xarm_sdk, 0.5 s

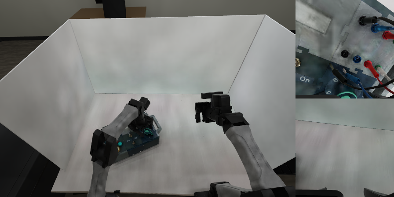R 335 -284 242, 75 2 -66, 3 -100 0, 73. L 352 23 104, 8 -6 -99, 72 -68 10, 74. Camera -89 28 878, 68 -3 -73, -8 -100 -3
right.set_servo_cartesian([334.7, -284.2, 241.8, -180.0, -49.0, 1.6])
right.set_gripper_position(841)
left.set_servo_cartesian([351.8, 23.4, 104.2, 174.3, -0.6, 46.6])
left.set_gripper_position(847)

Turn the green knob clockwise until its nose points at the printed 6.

right.set_servo_cartesian([334.7, -284.2, 241.6, -180.0, -49.0, 1.6])
left.set_servo_cartesian([353.3, 23.9, 105.1, 174.1, -0.9, 46.7])
left.set_gripper_position(770)
